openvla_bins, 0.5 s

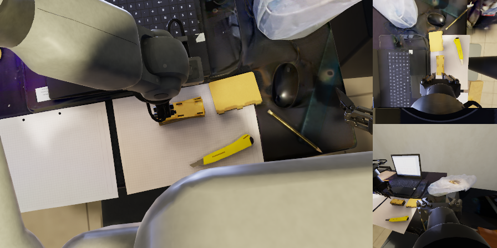R 318 -78 905, -32 -64 70, 93 -36 9, 89. L -44 -42 1012, 3 14 99, 18 97 -14, 26. Camera 1071, 0 -17 -99

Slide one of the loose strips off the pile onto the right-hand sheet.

128 128 128 128 128 128 255 135 127 131 124 124 134 73
